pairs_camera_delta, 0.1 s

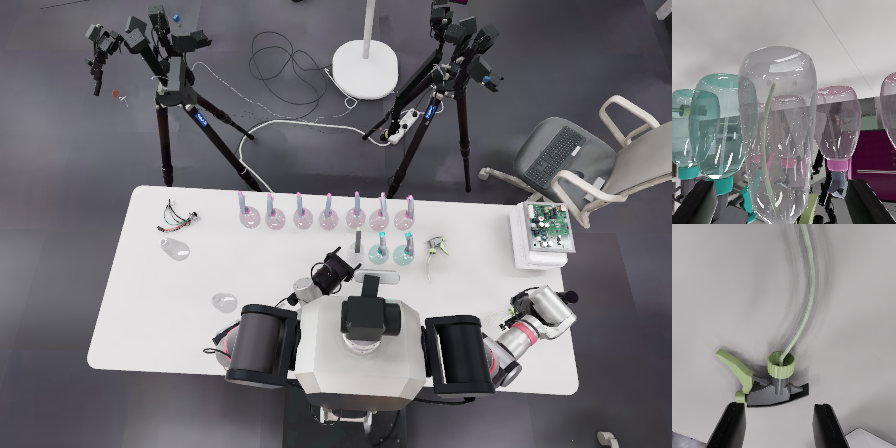R 668 308 1268, 11 26 96, -52 -81 28, 42. L 46 126 1299, 56 -47 68, -76 -62 20, 85. Camera 1386, 0 -32 -95

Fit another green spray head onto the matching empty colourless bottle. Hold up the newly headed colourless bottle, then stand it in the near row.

R: position x=+0 y=+0 z=+0 rotation rx=+0.0 ry=+0.1 rz=+0.0 grip=+1 | L: position x=-4 y=+4 z=-6 rotation rx=-0.2 ry=+0.1 rz=+0.1 grip=+1
